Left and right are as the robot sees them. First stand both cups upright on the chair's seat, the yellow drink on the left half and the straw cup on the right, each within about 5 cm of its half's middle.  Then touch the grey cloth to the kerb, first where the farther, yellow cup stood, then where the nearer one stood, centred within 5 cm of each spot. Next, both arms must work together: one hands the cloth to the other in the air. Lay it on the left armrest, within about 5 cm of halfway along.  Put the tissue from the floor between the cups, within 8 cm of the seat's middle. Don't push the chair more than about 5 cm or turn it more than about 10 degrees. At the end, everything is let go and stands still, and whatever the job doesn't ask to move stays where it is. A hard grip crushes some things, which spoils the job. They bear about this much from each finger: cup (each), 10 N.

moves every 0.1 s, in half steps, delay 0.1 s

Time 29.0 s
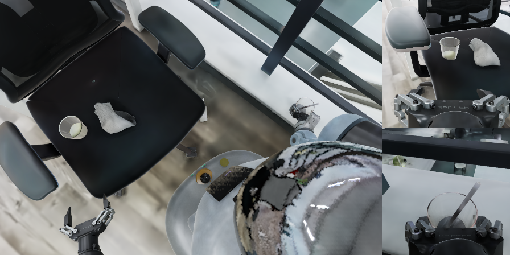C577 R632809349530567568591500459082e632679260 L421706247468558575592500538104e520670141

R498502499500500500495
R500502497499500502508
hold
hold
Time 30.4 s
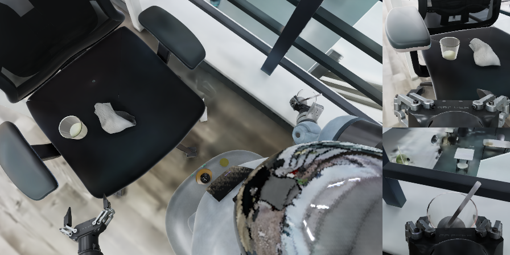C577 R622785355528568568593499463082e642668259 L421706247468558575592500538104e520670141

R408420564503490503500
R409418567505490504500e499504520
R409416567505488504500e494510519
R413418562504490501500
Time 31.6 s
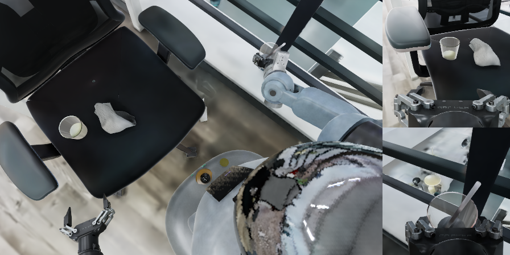C577 R573745385512569572599499484082e636676280 L421706247468558575592500538104e520670141

R408420558504488501500
R409420554503488503500
R409416554503488503500e442532556
R410416549503488503500e439526559
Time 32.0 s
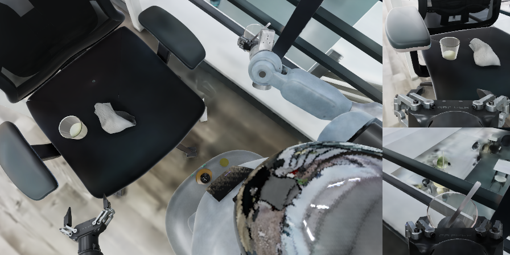C577 R553729397505568573600499494082e625681294 L421706247468558575592500538104e520670141

R407416544503486503500
R410414544504486501500
R411414540503484503500
R409416533503484503500e459476588
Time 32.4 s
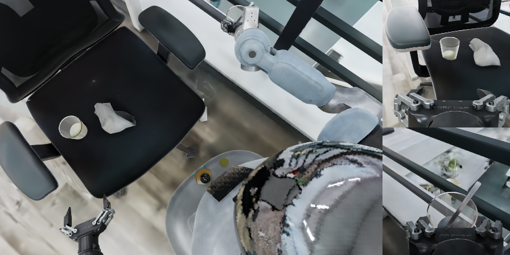C577 R535714404496568573600500505082e614684307 L421706247468558575592500538104e520670141

R410412528503484503500e463464592
R413408528504482501500
R413408518504480501500
R413410510502480501500e454464572
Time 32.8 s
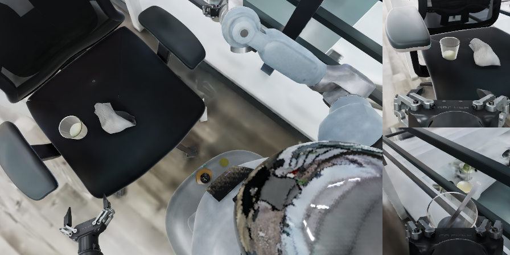C577 R517697408486568572598500519082e605679322 L421706247468558575592500538104e520670141

R412410501502478501500e460452574
R419404502504478501500
R418406485503476503500
R423404479504476501500e489406577
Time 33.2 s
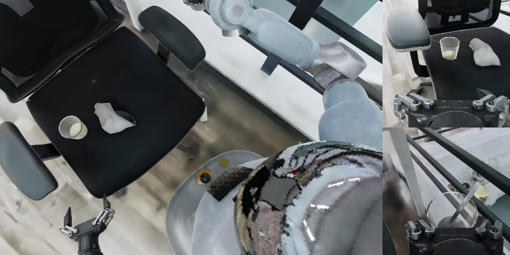C577 R501683406475569568594501534082e598671334 L421706247468558575592500538104e520670141

R428406470504476501500e493404570
R429410463504474501500
R437428459504476501500
R446444462502482501500e485444532
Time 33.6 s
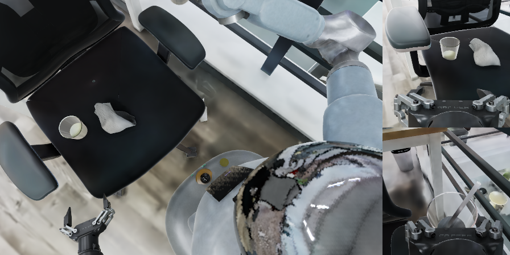C577 R486667399463568563586501551082e595656346 L421706247468558575592500538104e520670141

R451462458502484501500e485452527
R451466458503486503500
R451476453502486501500
R449486449502488501500e473472516
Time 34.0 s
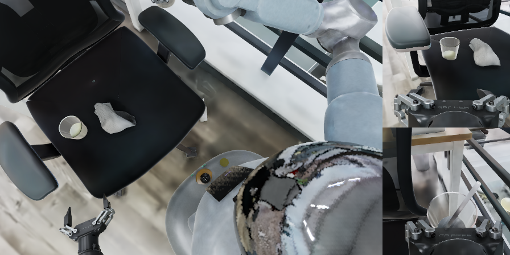C577 R476660390455568558580501561082e591649350 L421706247468558575592500538104e520670141

R452496446502490501500e477468517
R456500447500490500500
R455510445500490500500
R456518447502494501500
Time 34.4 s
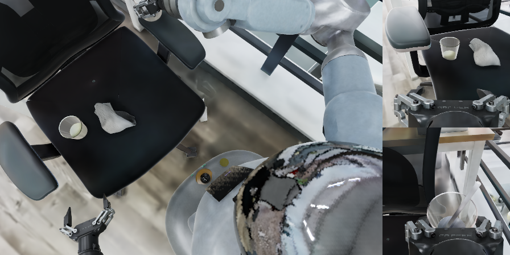C577 R466660379451568554574500567082e584645353 L421706247468558575592500538104e520670141

R459524446502496501500e474482509
R463530448e475476510
R467530453502498501500
R466536447
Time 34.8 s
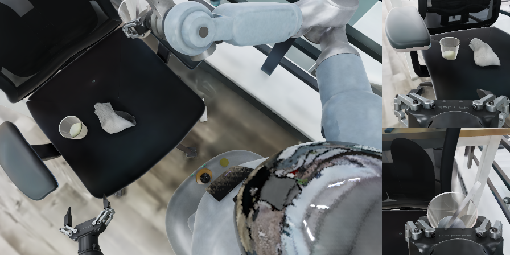C577 R457667367449568553572500569082e577645354 L421706247468558575592500538104e520670141

R472544452500498500500
R475552455e480492504
R479554461e484482507
R484554470
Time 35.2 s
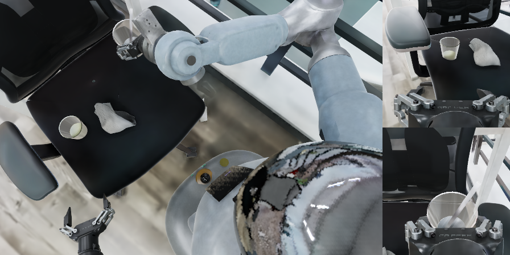C577 R452677357448568552571500570082e572647353 L421706247468558575592500538104e520670141

R487562473
R491568471499500502500
R492568475e494512495
R497570479e495510496
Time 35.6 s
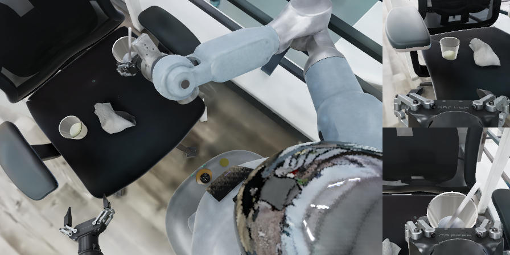C577 R450689352448568552571501570082e569650352 L421706247468558575592500538104e520670141

R497566485
R497570485
R500572487
R502566491
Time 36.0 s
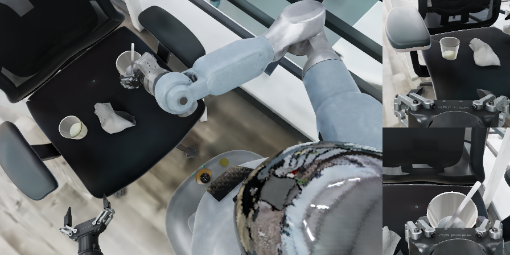C577 R449702349447567552571501571082e569653350 L421706247468558575592500538104e520670141

R502542494
R498532499
R497530500
R500534500
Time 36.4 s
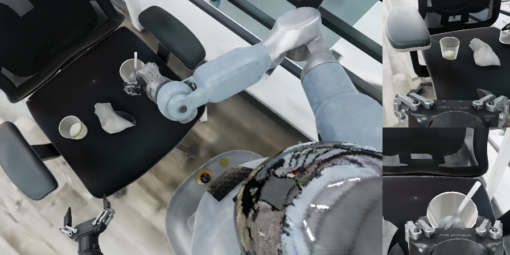C577 R450712347448568552571501571082e569657349 L421706247468558575592500538104e520670141

R500526503
R499518502
R499514502
R497512500
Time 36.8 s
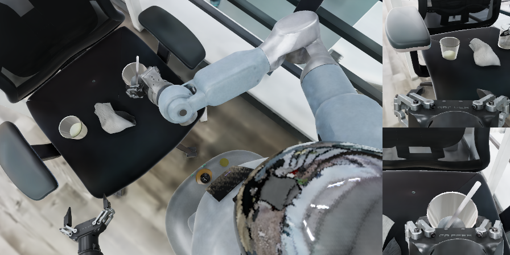C577 R450717347448568552571501571082e569659348 L421706247468558575592500538104e520670141

R497510503
R497508503
R497508503
R499508502
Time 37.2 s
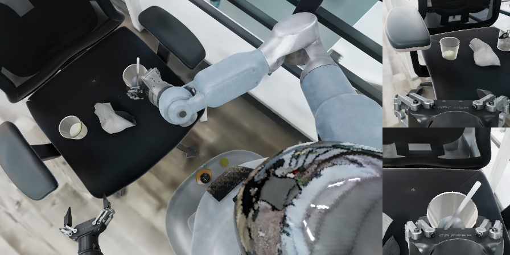C577 R450720347448568552571501571082e569660347 L421706247468558575592500538104e520670141

hold
hold
hold
hold
hold
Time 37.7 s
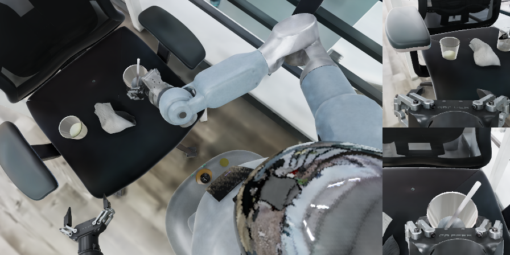C577 R450721347448568552571501570082e569660347 L421706247468558575592500538104e520670141

hold
R499498502500500500522
R499498502500500500522
R500498500500500500517
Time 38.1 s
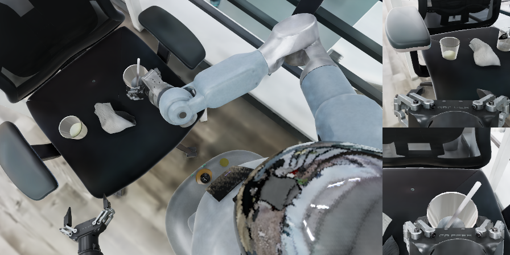C577 R450721347448567552571501570098e569660347 L421706247468558575592500538104e520670141

R498498499500500500506
hold
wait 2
R513480488
R525462474
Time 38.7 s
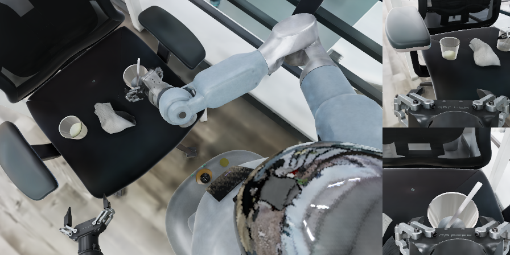C577 R450720347448568552571501570103e569660347 L421706247468558575592500538104e520670141

R535440459
R542428451
R526436448497492497500
R510450451495488493500
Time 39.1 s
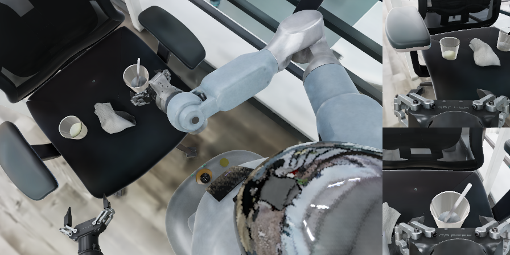C577 R457710339449568552571500570103e571658348 L421706247468558575592500538104e520670141

R491466458492484488500
R472476455489480482500
R461480459487478478500
R459484462487476478500e436438519
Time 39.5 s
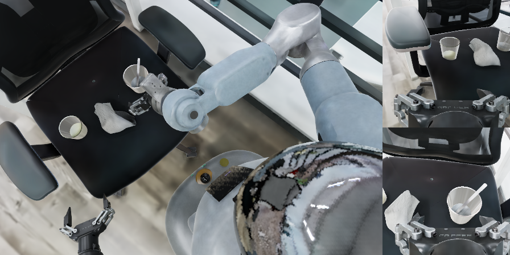C577 R456704329451578539561498579103e565653350 L421706247468558575592500538104e520670141

R456488465487478478500e433426519
R458490466488478477500
R458494466488480477500
R462496473490484481500e438442499
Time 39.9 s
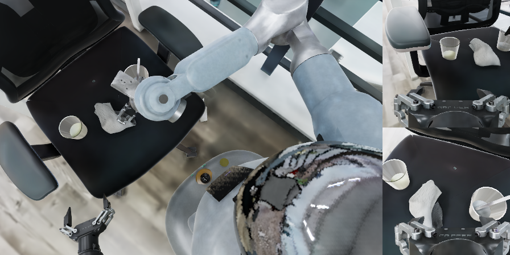C577 R448703319461589522546498589103e552642352 L421706247468558575592500538104e520670141

R467498480492488485500e448434500
R484498497497494492500
R487502497498496493500
R488504490495494490500e472452499
